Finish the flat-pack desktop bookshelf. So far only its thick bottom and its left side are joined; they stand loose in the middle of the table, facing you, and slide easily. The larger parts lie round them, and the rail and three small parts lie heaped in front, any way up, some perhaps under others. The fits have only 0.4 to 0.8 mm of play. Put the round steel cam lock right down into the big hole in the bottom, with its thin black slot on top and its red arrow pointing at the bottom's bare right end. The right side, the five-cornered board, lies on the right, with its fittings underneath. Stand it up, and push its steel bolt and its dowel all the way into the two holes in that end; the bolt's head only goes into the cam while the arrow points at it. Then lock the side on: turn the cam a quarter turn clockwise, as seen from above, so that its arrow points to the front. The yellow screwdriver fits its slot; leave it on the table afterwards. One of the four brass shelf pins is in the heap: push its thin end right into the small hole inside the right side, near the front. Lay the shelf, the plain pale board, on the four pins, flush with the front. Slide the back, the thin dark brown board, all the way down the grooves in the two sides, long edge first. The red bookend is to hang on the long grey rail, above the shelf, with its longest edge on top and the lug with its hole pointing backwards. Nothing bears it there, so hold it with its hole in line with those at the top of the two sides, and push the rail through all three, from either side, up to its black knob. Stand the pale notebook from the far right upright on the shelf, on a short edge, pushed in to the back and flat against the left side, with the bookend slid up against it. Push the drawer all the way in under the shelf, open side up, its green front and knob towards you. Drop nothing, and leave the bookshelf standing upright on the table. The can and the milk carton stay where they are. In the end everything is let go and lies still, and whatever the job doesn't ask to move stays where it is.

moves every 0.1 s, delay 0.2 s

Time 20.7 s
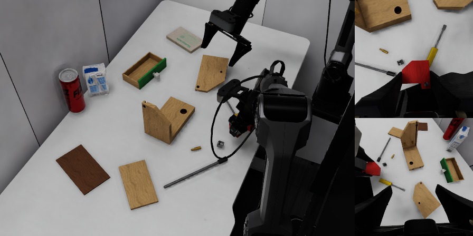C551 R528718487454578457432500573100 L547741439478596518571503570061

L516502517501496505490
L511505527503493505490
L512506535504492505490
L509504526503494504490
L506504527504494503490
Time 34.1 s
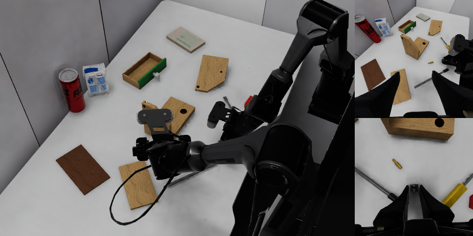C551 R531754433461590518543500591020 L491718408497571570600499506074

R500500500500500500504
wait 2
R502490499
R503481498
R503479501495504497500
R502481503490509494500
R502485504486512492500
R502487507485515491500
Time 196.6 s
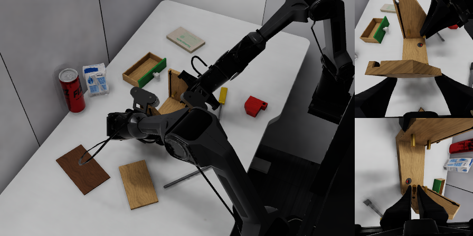C551 R505741461448584516427446543008 L485742440534574557586500449088

R504497504
R503497504
R504498505
R505498504
R506498503
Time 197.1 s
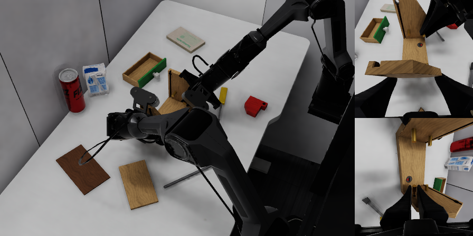C551 R505741461447584515427446543008 L485742440534574557586500449088

R506497503
R506497503
R506497503
R506497503
R506497503
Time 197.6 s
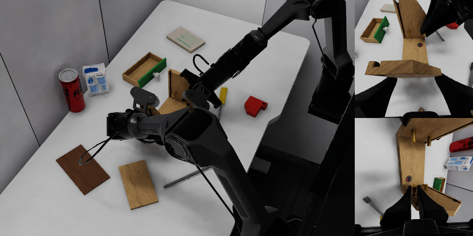C551 R505740461447583515428446543008 L485742440534574557586500449088

R506498502
R506499502
R506500503
R506500503
R506499503
R504499503
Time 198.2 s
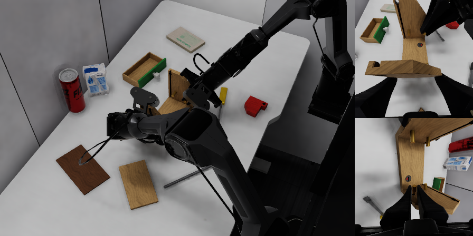C551 R506740462447583515428446543008 L485742440534574557586500449088

R503500502
R502500502
R502501501
R502501501
R502501502
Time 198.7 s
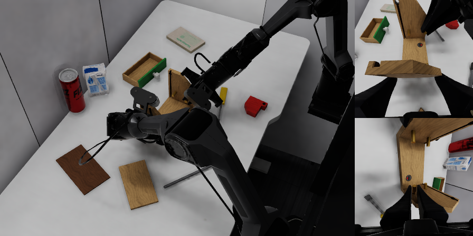C551 R506739461447583515427446542008 L485742440534574557586500449088

R502501502
R501501501
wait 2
R500502501503503497493
R499502502506505496493
R498503502508507495493
R498504502508507494493
R498504503509508494493
R498504503509508495493
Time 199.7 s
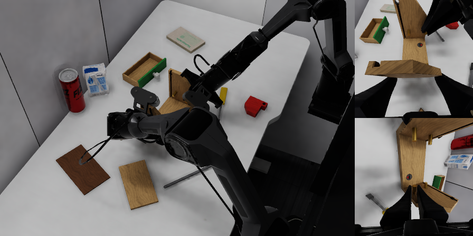C551 R507739461452584524427446542008 L485742440534574557586500449088

R498504504509508495493
R499504505509508495493
R499504505509508494493
R499504505509508494493
R499504506507506496493
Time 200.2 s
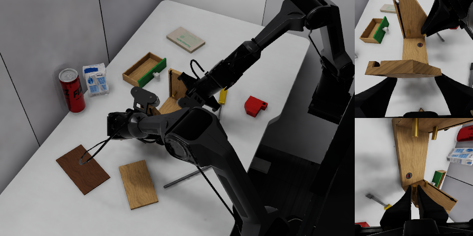C551 R506740462461584538427446542008 L485742440534574557586500449088

R499504507504504498493
R500504507502502499493
R500504508
R500504507
R500504507
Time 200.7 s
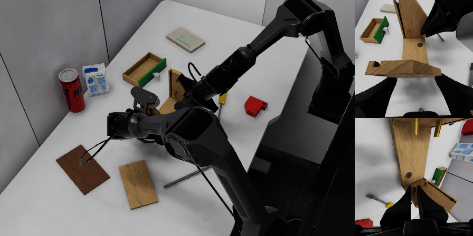C551 R506740462465583543427446543008 L485742440534574557586500449088

R500504507
R500504507
R500504507
R500503506
R500502506
R500501504
R500501503
R500500503
R500500503
R500500503
R500500502
hold
R498498494
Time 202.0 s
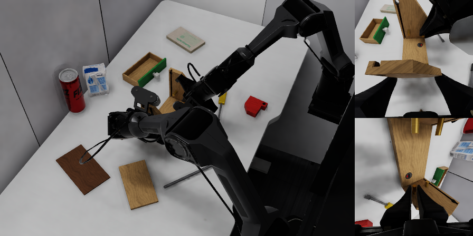C551 R507742465467582547427447544008 L485742440534574558586500450088

R498499493
R498499493
R498499494499498501514
R498499494499498501511
R498499494499498501506
R498499494
R498499496
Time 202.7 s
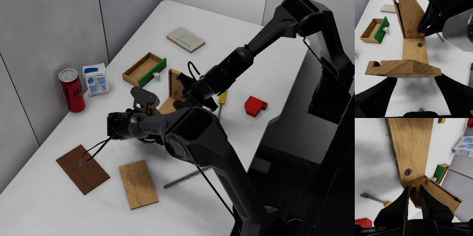C551 R507742466467582547427447543018 L485742440534574558586500449088

R498499496
R498499497
R499499497
R499499498
R499499498
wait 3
R503488495500501500538
R507477491500501500538
R513478483496504504522
R520484479492509507500
R524494480489515510500
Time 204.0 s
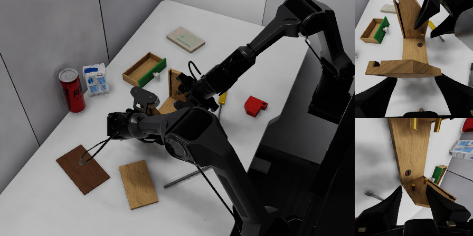C551 R507737462465582545428446543055 L485742440534574558586500449088

R526501483487518511500
R523502488486519512500
R519501493485519512500
R514499500485519512500
R511498506486520512500
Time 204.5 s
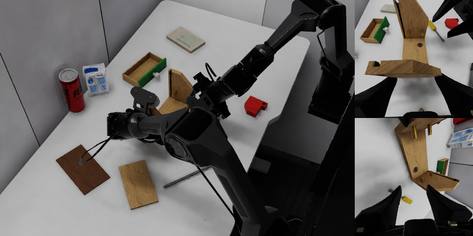C551 R517736455462583540448445565055 L485742440534574558586500449088

R507497511487520511500
R505496515488521511500
R502496518488521510500
R500496521488522510500
R498496521488521510500
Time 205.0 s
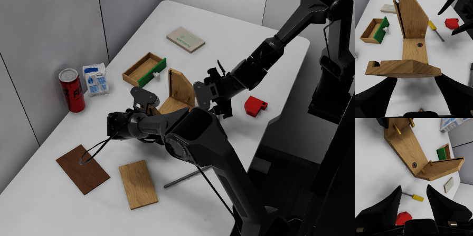C551 R520734458459584535476453585055 L485742440534574558586500449088

R497496521489521510500
R495497519489521510500
R493497518489521510500
R491498515488521510500
R490499513487520511500
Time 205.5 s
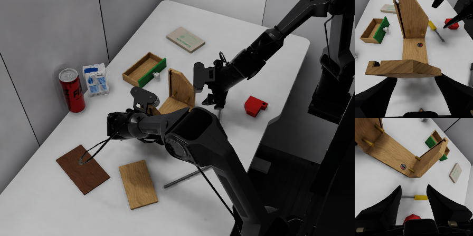C551 R518733465457584534512468594055 L485742440534574558586500449088

R489500508487520511500
R488501505486520511500
R487504499486519510500
R485506495485519510500
R484511497489514507500
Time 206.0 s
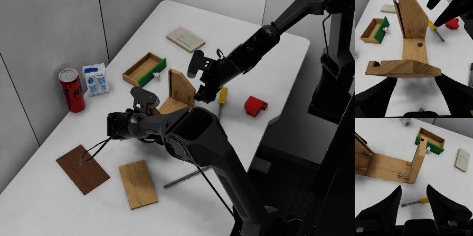C551 R515733467454583530538488592055 L485742440534574558586500449088

R485514501493509505500
R487515504497505502500
R490512505498503501500
R492509505
R493508505
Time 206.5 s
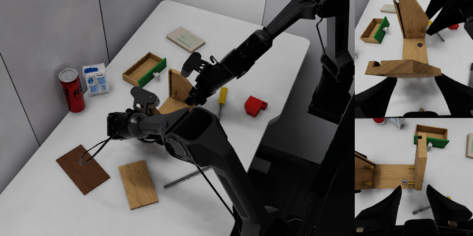C551 R510738466452583527549500587055 L485742440534574558586500449088

R493508505
R493508506
R493508506
R494507506
R496505505
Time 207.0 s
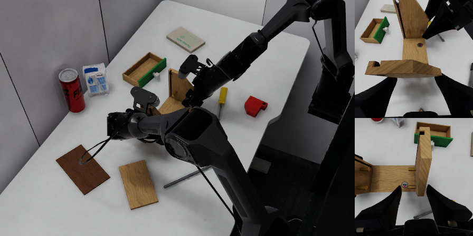C551 R508741467452583527550501587055 L485742440534574558586500449088

R497503504
R498502503
R498502503
R498502503
R499501503
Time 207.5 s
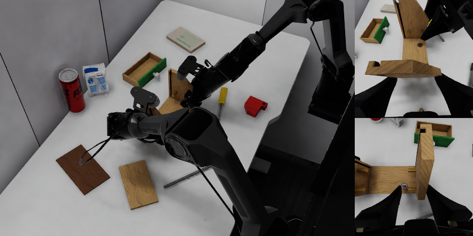C551 R507742467452583527550501587055 L485742440534574558586500449088

R499500502
hold
hold
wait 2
R500500500501500500460
R500500500501500500460
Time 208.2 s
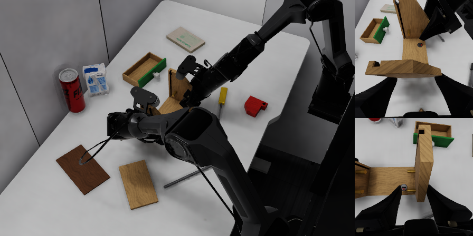C551 R507742468452583527550501586055 L485742440534574558586500449088

R500500500500500500460
R500500500500500500470
R500500500500500500470
R501500500500500500470
hold
